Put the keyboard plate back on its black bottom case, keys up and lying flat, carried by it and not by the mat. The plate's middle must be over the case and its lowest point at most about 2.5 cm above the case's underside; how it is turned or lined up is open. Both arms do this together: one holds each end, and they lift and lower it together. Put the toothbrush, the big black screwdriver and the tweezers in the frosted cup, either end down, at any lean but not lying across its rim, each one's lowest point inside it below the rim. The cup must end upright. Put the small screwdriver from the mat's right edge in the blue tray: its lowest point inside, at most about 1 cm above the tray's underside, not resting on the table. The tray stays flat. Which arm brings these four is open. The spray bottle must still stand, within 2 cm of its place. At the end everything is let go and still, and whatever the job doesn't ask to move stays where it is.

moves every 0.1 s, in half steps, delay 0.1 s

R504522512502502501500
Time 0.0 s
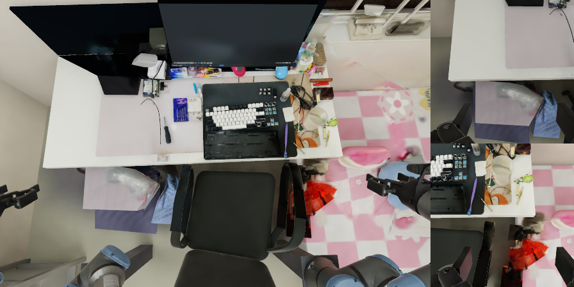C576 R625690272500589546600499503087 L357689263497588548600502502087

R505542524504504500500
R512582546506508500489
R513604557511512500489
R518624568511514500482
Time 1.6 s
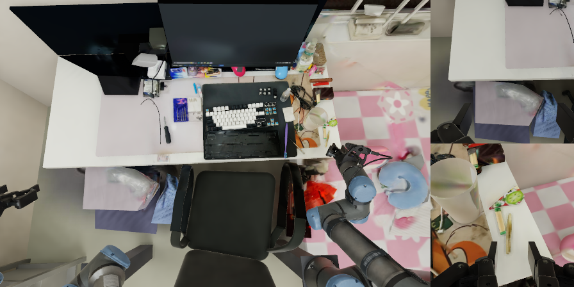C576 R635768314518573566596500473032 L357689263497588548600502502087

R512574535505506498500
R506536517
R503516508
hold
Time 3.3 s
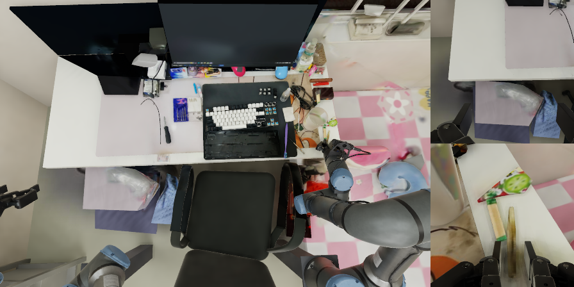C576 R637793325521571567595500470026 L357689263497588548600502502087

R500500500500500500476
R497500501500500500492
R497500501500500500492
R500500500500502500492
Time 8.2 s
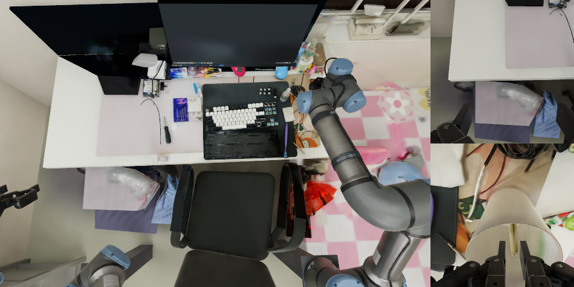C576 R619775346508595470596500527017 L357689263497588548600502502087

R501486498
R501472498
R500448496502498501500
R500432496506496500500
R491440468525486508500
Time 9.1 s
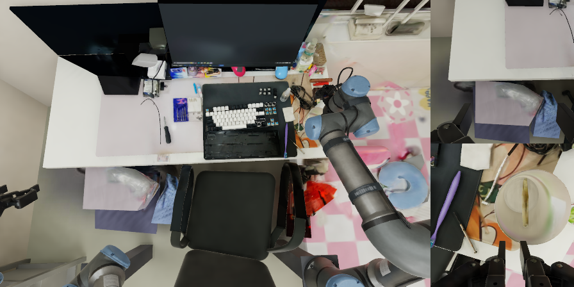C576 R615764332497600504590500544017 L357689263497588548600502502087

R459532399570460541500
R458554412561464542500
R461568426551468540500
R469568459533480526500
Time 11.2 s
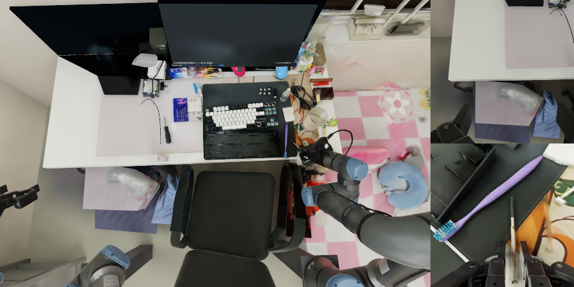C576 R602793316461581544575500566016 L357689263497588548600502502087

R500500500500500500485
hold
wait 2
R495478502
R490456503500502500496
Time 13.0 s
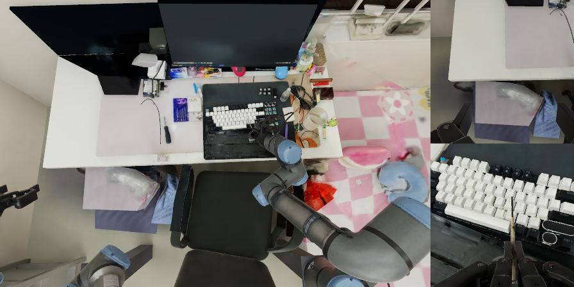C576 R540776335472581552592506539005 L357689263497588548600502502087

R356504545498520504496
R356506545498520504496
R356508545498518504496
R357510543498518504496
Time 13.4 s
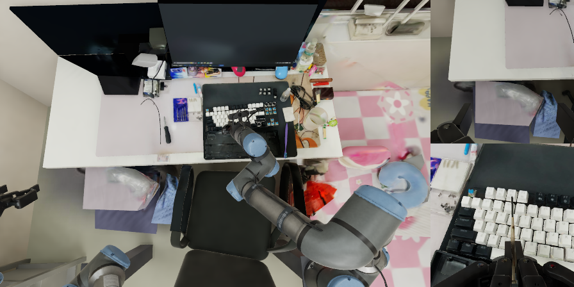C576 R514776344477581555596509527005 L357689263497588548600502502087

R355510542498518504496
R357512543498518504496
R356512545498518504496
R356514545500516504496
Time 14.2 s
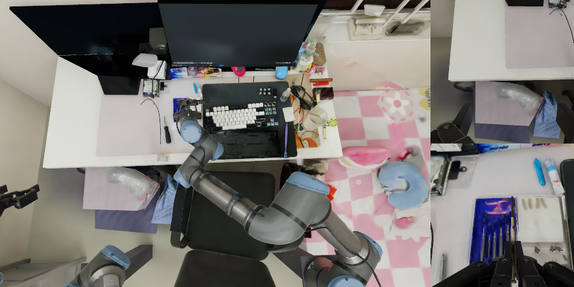C576 R460781360485580558599514507005 L357689263497588548600502502087

R463508511
R483504504
hold
hold
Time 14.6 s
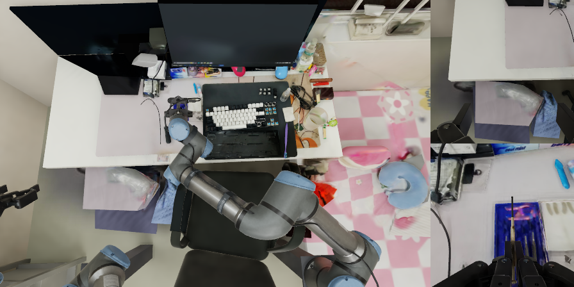C576 R455782362486580558599514506005 L357689263497588548600502502087

hold
R502516501
R501534503
R501542503
R501540503
R501528503
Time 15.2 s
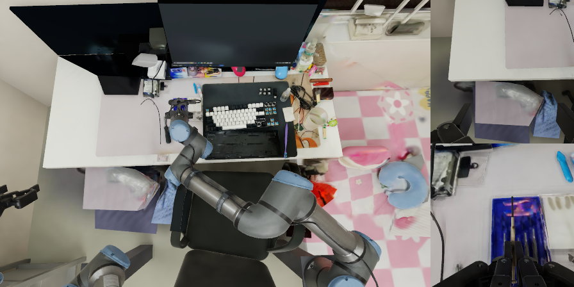C576 R455788362486580558599514506005 L357689263497588548600502502087

R502524501
R502512501500498500514
R502506501500498500510
R502504501498498499509
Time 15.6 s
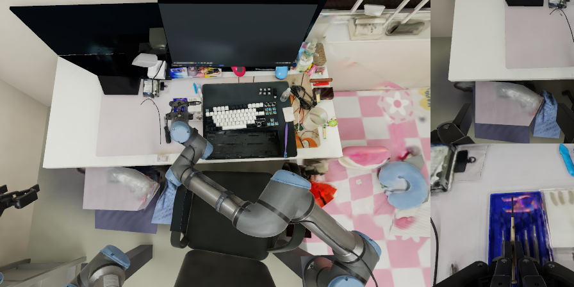C576 R455791361485580558599514507016 L357689263497588548600502502087

R503502503
R503502503
R503500503
hold
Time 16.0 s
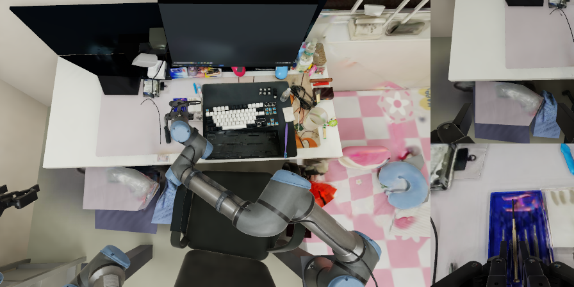C576 R455791362485580558599513507014 L357689263497588548600502502087

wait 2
R502486494
R503470488
R490452457503496497506
R476440427507492494506
R458440390508486490515
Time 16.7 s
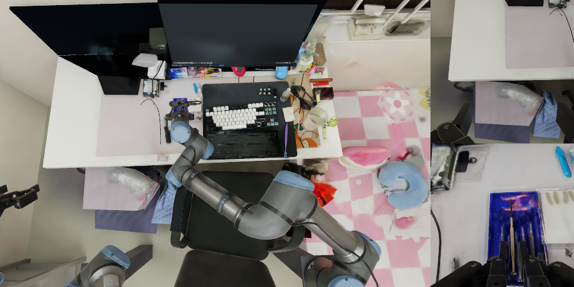C576 R455786358486580558599512508017 L357689263497588548600502502087

R453442377509484489509
R449458367509482489518
R449470367510484487509
R461498400508488490511
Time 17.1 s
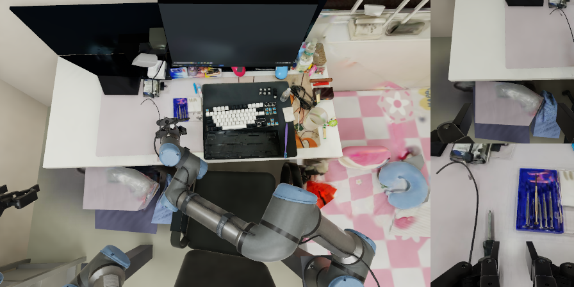C576 R448778336486578561598504518034 L357689263497588548600502502087

R471516432507492494500
R487518473
R493510484
R495500496
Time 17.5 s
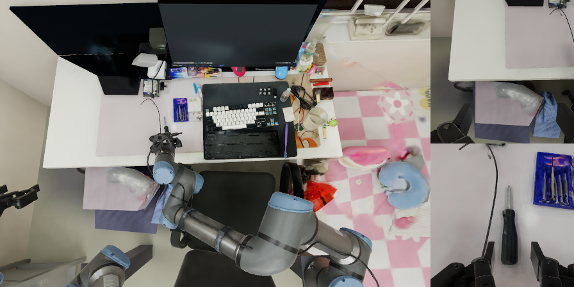C576 R444780325486577563597500522041 L357689263497588548600502502087

R497498497
R495498496
R497498497
R497498497
hold
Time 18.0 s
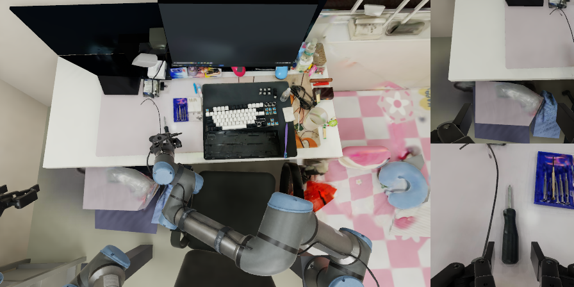C576 R443780325486577563597500522041 L357689263497588548600502502087

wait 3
R497520507
R496540516
R494554521
R497552523
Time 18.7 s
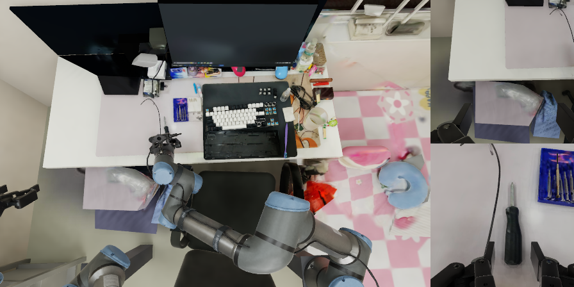C576 R442785326486577563597500523041 L357689263497588548600502502087

R499542519
R500534515
R502524512
R503520510
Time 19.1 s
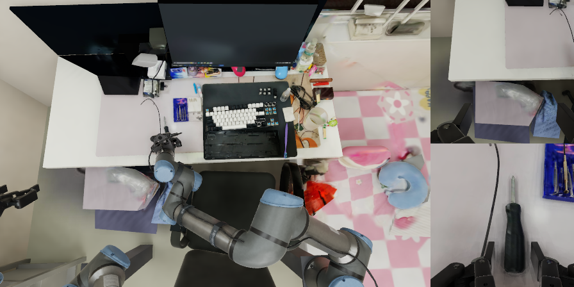C576 R442791328486577563597500523041 L357689263497588548600502502087

R503512508
R502508505
R502504505500500500460
R502504505500500500460
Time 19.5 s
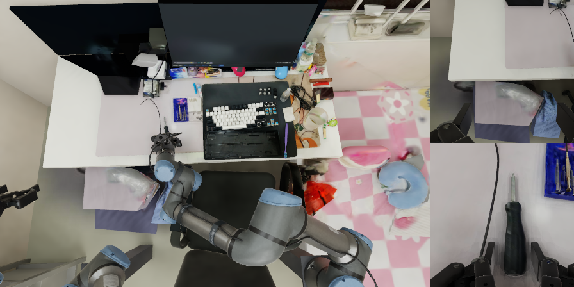C576 R442793329486577563597500523040 L357689263497588548600502502087

R503502503500500500461
R501500503500500500478
R500500500500500500478
R500500500500500500478
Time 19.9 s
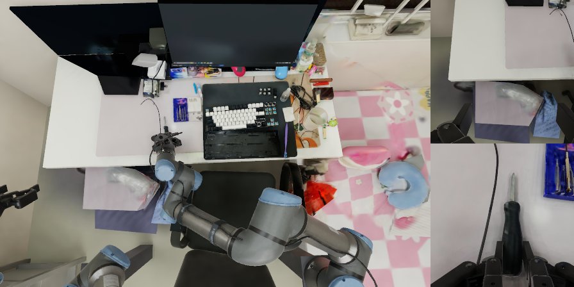C576 R442793329486577563597500523023 L357689263497588548600502502087

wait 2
R514482502498500499490
R529464503
R571440507490494498490
R598428510484490498490
R629426512476486495490
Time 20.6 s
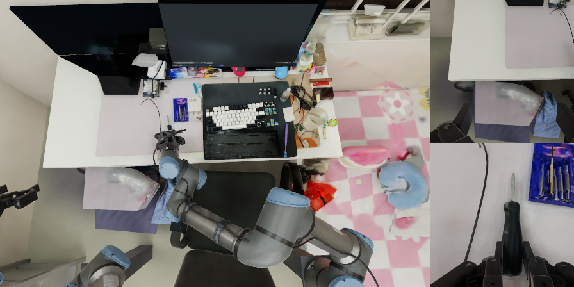C576 R452785330485580558597500526023 L357689263497588548600502502087

R634430511477488493490
R640436512475486492490
R639438514475486492490
R644442513473484491490
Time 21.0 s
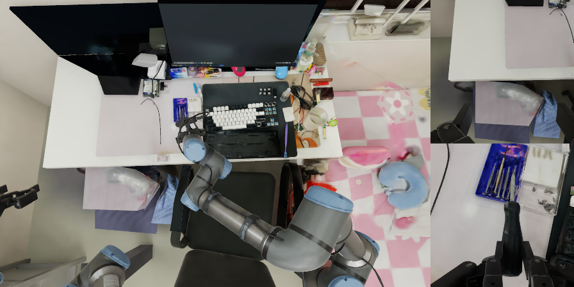C576 R477774332485589543594500534023 L357689263497588548600502502087

R644444513474484489490
R646446512474484489490
R644446513474484489490
R646448512473484487490
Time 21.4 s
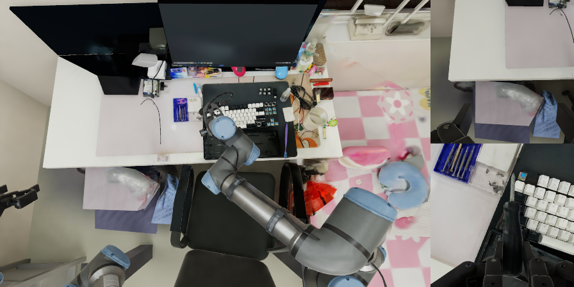C576 R500766334487595528591500542023 L357689263497588548600502502087

R644446513473484487490
R645448514476484486490
R645448514475486488490
R647450515476484486490
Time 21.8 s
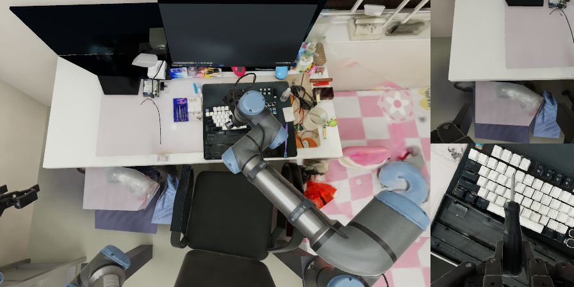C576 R530757337495600509585500552023 L357689263497588548600502502087

R645450514476484486490
R647452515476484484490
R648454513477484482490
R650458514477484482490
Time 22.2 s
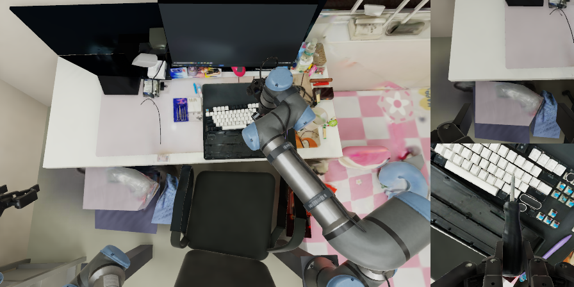C576 R554749339504600495581500559023 L357689263497588548600502502087

R650460514477484482490
R649462515478484480490
R649462515478484480490
R652466514479482478490
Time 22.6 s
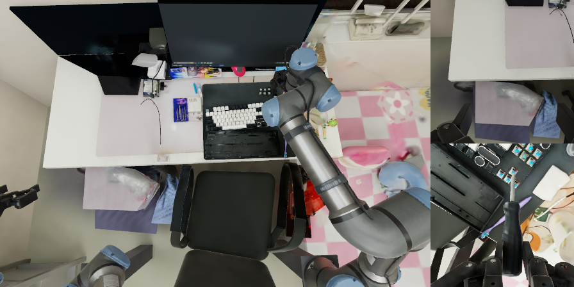C576 R581742341517597481574500567023 L357689263497588548600502502087

R652466514479484478490
R648474513480484479490
R645476514482486480490
R615492510486488486490
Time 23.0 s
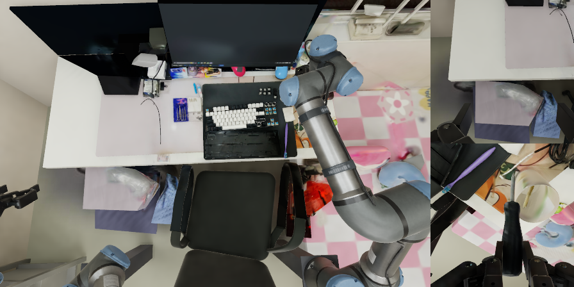C576 R608736344532590471567500574023 L357689263497588548600502502087

R585502509490492487490
R539508505495496496490
R518502503
hold
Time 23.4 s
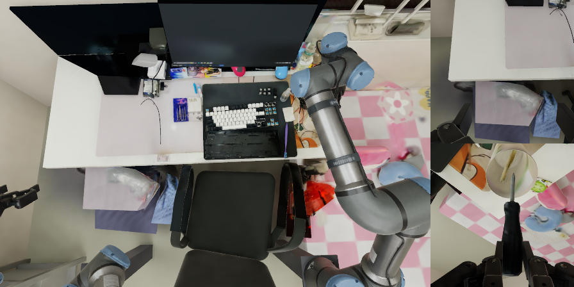C576 R622736345539586468564500577023 L357689263497588548600502502087

hold
hold
R500522500
R500546500
R501580498
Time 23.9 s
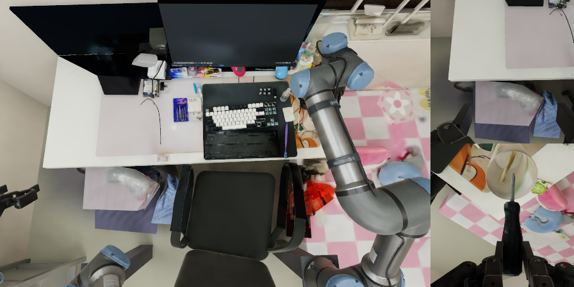C576 R622740345538587468563501577023 L357689263497588548600502502087

R500596500
R501596498
R500586500
R501564498
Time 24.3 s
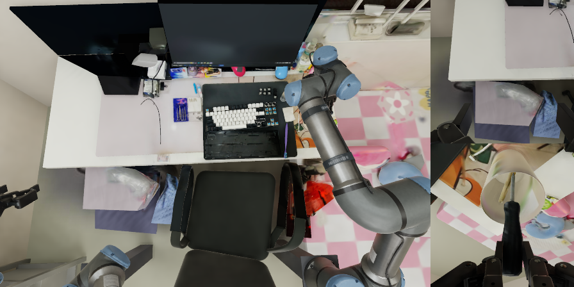C576 R622754345538587468563500577023 L357689263497588548600502502087

R500552500
R501536498
R500530500
R500516500501500498514
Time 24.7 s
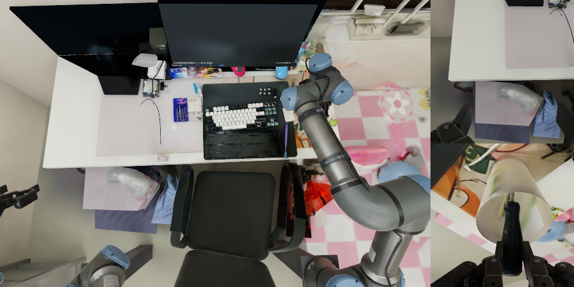C576 R622763345538587468563500577023 L357689263497588548600502502087

R500508500501500498512
R501502498500500500512
hold
hold
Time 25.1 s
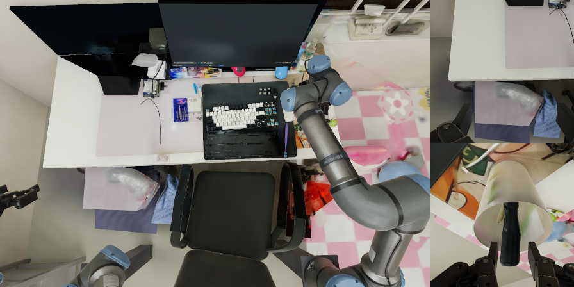C576 R622765345539587468564500577035 L357689263497588548600502502087

hold
hold
hold
R499492502 L520510515
R497486503 L538522528
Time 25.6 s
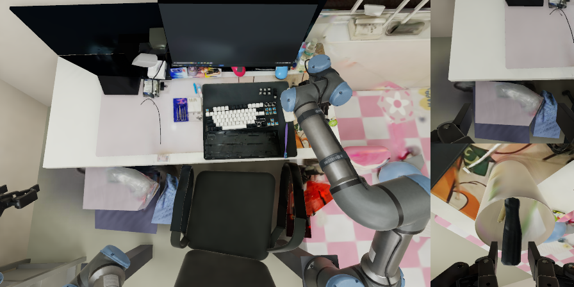C576 R622765345538587468563500577035 L358689263497588548600502502087

R494474504 L575544554496498498494
R493468506 L595556569494498500494
R489464506 L615568584494498500489
R486466507 L616570586494498500494
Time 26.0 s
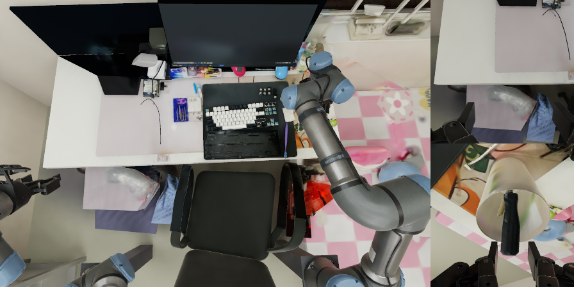C576 R622760346538587468564500577035 L371697273497589546600502503081

R476480505503506503500 L618572587494498498490
R472490506505510504500 L619572585494498500495
R459504505508518507500 L616568586494498500490
R452506506509520510500 L618568587494498500495
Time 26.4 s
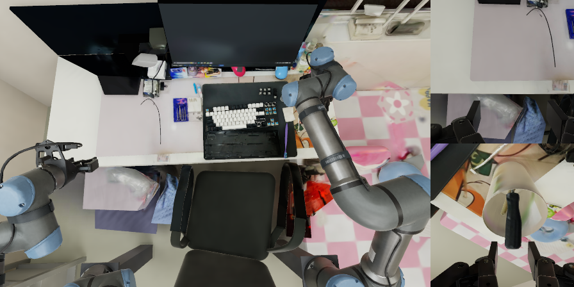C576 R618756347535588468567500574035 L392710289497590543600501504071

R441514506512526513500 L618568587494498498490
R437518507514528514500 L619570585496498500495
R432522507516532513500 L616570586494498500490
R430520508518532514500 L616570586494498500495
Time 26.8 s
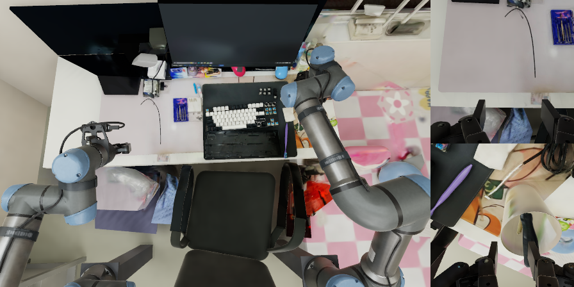C576 R607759348522593471580500560035 L416724306497592539600501505060

R430522508519532512495 L616570586494498498490
R431524506519532512495 L616572586496498498495
R431526506518532509494 L616574586494498500490
R431526506518530509500 L616574586494498500495
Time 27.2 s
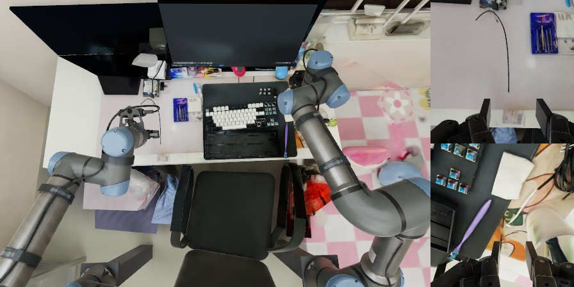C576 R595764350509597480591500542029 L437737322497594535600500507050

R431528506519528508500 L616574586494498500491
R433528505519528506500 L614576585494498500495
R435530506517528505500 L615576584494498500491
R437530507516526504500 L615578584494498500495
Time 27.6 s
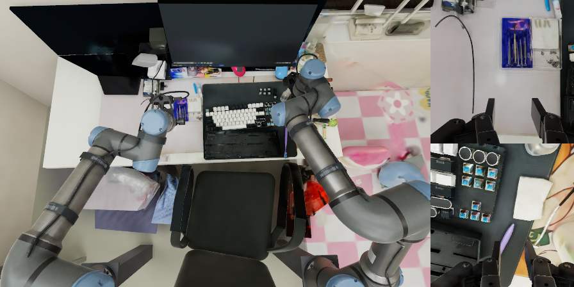C576 R585768351504599489596500527028 L456749335497595532600500508041

R444530505514522503500 L615580584494498498490
R448528505512518503500 L612582585494498500495
R460524503508512501500 L608582579494498500491
R464522503506510500500 L603582576494498500495
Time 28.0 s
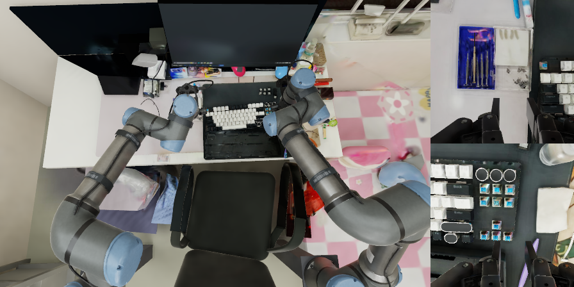C576 R575774352500600498599500512028 L479765353497596528600500509031

R476522501504506500500 L576572557496498498494
R480520501 L552560541
R489514500 L522534515
R493510497 L510514506
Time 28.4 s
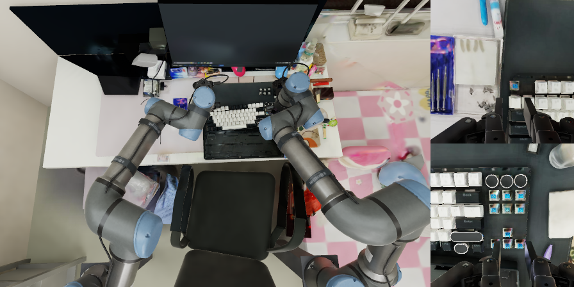C576 R572776353500600500600500510028 L489775361498596526599500510025

R496506498
R496504498
R496502500
R496502498
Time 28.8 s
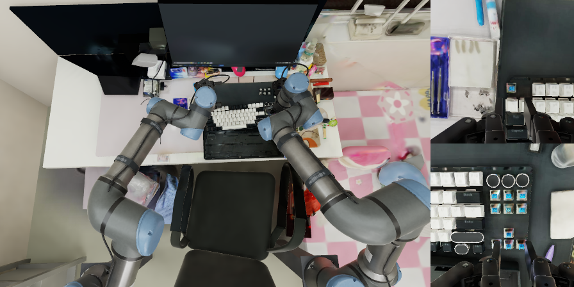C576 R571776353500600500600500510028 L490776361498597526599500510025

R498504499
hold
hold
hold
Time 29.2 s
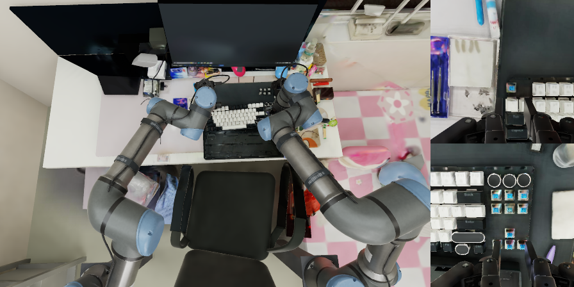C576 R571777353500600500600500510028 L490776361498597526599500510025

hold
R498524499 L500520511
R498546499 L500540522
R498562499 L500558526
R500558500 L498558521
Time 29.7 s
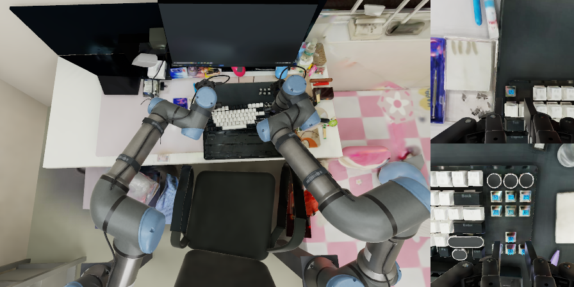C576 R571783353500600500600500510028 L490782363497597526599500510025

R500548500 L499548513
R501538498 L500538511
R501526498 L499528508
R501520498 L500522506
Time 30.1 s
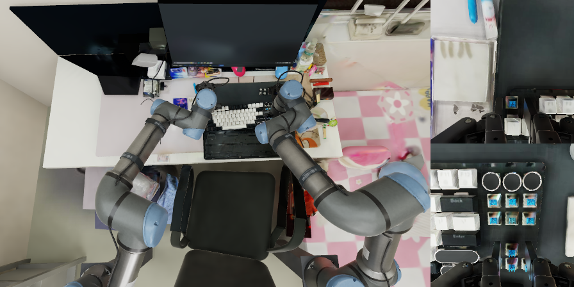C576 R571790353500600500600500510028 L490788365497597526600500510025

R500510500 L498512504
R500504500 L499508502
R500500500500502500472 L499504502500502500475
R500500500500502500472 L499504502500502500475
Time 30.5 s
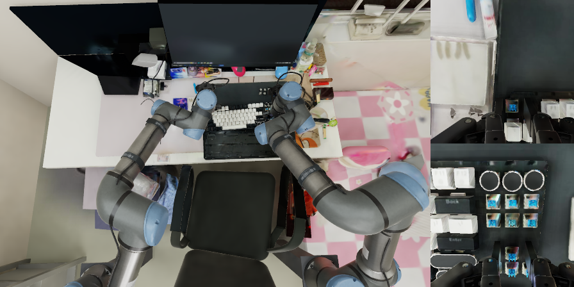C576 R571792352500600500600500510026 L490790365497596526600500510023

R500500500500502500474 L499504502500502500477
R498500499500500500486 L499504502500500500488
R498500499500500500486 L499504502500500500488
R498500499500500500486 L498504499498500499488
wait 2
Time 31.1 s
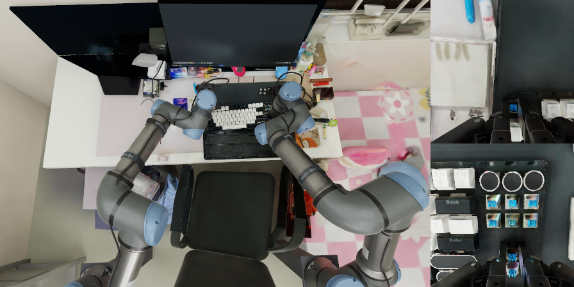C576 R571792353500600500600500509015 L490790365498596526600500509012

R500480500 L498482499
R500458500 L500460500
R501436477 L501438481502502501490
R502428458504502502490 L504424465
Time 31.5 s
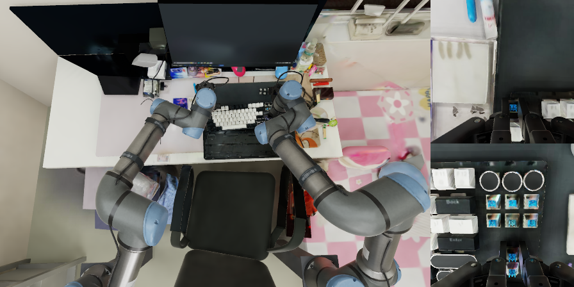C576 R571787352500600500600500509015 L490786365498597525600500509012

R505450418506504500490 L505444429506504500490
R506474401508506501490 L508466412508504501490
R506494384506506500490 L507486397508506501490
R506496386508506501490 L508488400509506499490
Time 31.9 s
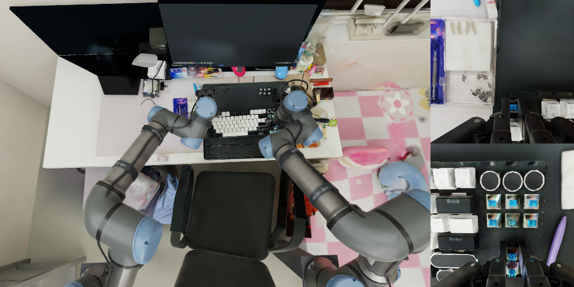C576 R571781334500600503600500506015 L491779350498596529600500507011

R506504396506504500490 L507498408509506499490
R505510407506504500490 L507504419509504499490
R503520439 L505514446
R503526460504502500490 L504520465
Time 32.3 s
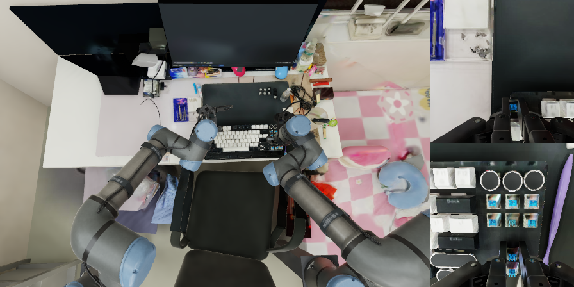C576 R572783317500600506600500504015 L492781334499594533600500504011

R501524487 L503520488
R502522494 L502518494
R501510503 L502512501500502500492
R502506501 L501510498499502502492
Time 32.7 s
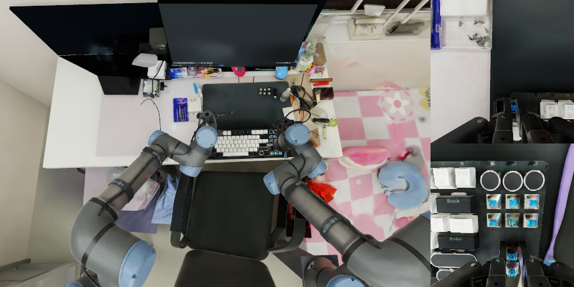C576 R572787315500600507600500504015 L492783333499594534600499504008

R501500503500500500514 L500510496499502502518
R501498503500500500512 L500508496497500501518
R501498503500500500512 L500508496498500499519
R502498501 L502500501500500500507
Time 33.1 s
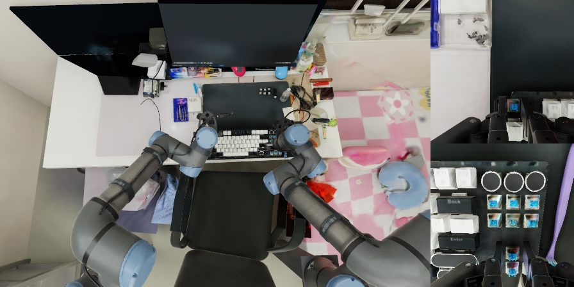C576 R572787315500600507600500504027 L492785333499594533600500504026

hold
hold
hold
hold
